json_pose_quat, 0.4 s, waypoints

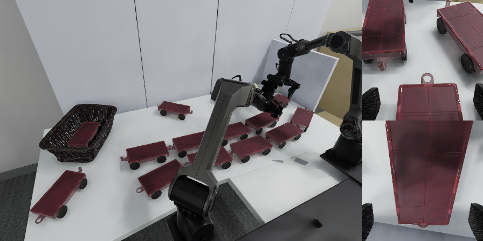R 397 -409 88, 4 -23 -97, 98 22 -1, 93. L 305 -253 85, 11 -81 -57, -99 -14 0, 93. Camera -229 435 569, 74 -33 -58, -41 -91 0
{"right": {"position": [0.397, -0.409, 0.088], "rotation": [0.090, 0.619, 0.776, -0.079], "gripper": 0.093}, "left": {"position": [0.305, -0.253, 0.085], "rotation": [0.303, 0.667, -0.583, 0.350], "gripper": 0.093}}

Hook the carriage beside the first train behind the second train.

{"right": {"position": [0.404, -0.424, 0.094], "rotation": [0.109, 0.625, 0.767, -0.090], "gripper": 0.094}, "left": {"position": [0.305, -0.258, 0.096], "rotation": [0.309, 0.660, -0.583, 0.359], "gripper": 0.094}}
